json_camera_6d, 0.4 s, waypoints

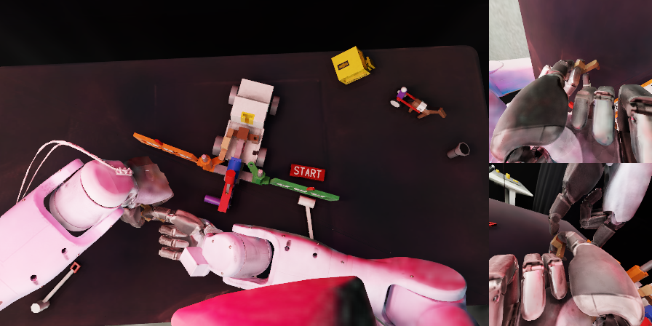R -197 102 857, -94 -31 -13, 26 -41 -87, 10, tips -47 -80 195, -45 -98 196, -28 -75 101, -8 -76 93, 11 -84 84. L -194 95 851, -26 45 85, 52 -68 52, 31, tips -49 75 196, -47 115 195, -28 79 97, -7 80 91, 12 87 82. Camera 946, 0 -20 -98
{"right": {"position": [-0.197, 0.102, 0.857], "rotation": [-0.215, 0.858, -0.467, 0.259, -0.411, -0.874], "gripper": 0.010, "thumb": [-0.047, -0.080, 0.195], "index": [-0.045, -0.098, 0.196], "middle": [-0.028, -0.075, 0.101], "ring": [-0.008, -0.076, 0.093], "little": [0.011, -0.084, 0.084]}, "left": {"position": [-0.194, 0.095, 0.851], "rotation": [-0.815, -0.577, 0.058, 0.518, -0.679, 0.521], "gripper": 0.031, "thumb": [-0.049, 0.075, 0.196], "index": [-0.047, 0.115, 0.195], "middle": [-0.028, 0.079, 0.097], "ring": [-0.007, 0.080, 0.091], "little": [0.012, 0.087, 0.082]}}

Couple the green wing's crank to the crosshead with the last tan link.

{"right": {"position": [-0.197, 0.102, 0.857], "rotation": [-0.215, 0.858, -0.467, 0.259, -0.411, -0.874], "gripper": 0.000, "thumb": [-0.047, -0.080, 0.195], "index": [-0.045, -0.098, 0.196], "middle": [-0.028, -0.075, 0.101], "ring": [-0.008, -0.076, 0.093], "little": [0.011, -0.084, 0.084]}, "left": {"position": [-0.186, 0.079, 0.819], "rotation": [-0.830, -0.553, 0.068, 0.511, -0.706, 0.490], "gripper": 0.033, "thumb": [-0.049, 0.076, 0.196], "index": [-0.047, 0.114, 0.194], "middle": [-0.028, 0.079, 0.096], "ring": [-0.007, 0.080, 0.091], "little": [0.012, 0.087, 0.082]}}
